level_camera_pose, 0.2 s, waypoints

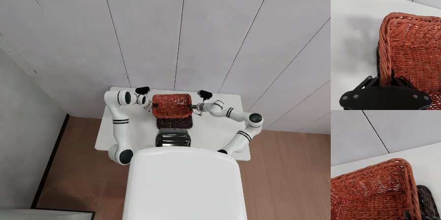R 203 1125 649, -32 81 48, 93 37 0, 15. L -66 1133 652, 22 91 36, 97 -24 2, 12. Camera 1333, 1 87 48, 100 -2 0
R551781412468581548593537500015 L484783413522591536597476502012

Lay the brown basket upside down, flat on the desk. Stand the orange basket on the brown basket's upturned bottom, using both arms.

R556785413468582548593537498000 L488787414522591535597476501000
